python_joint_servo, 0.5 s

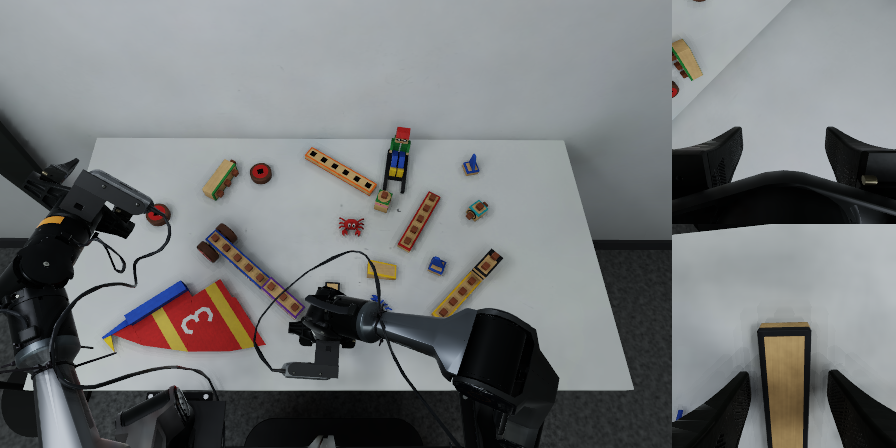R joints 66 112 -68 -1 50 -112, 147 21 21, 0 -1 -100, 5 100 -1, 53. L joints 29 60 -54 -38 33 86, 332 378 317, 87 12 -47, 24 73 64, 72. Camera -4 14 884, 42 -1 -91, 1 -100 1
right.servo_j([1.145, 1.959, -1.183, -0.013, 0.872, -1.947])
right.gripper.move(0.053)
left.servo_j([0.498, 1.039, -0.949, -0.669, 0.582, 1.505])
left.gripper.move(0.072)

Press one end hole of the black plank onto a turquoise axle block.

right.servo_j([1.145, 1.964, -1.180, -0.013, 0.871, -1.947])
right.gripper.move(0.016)
left.gripper.move(0.073)
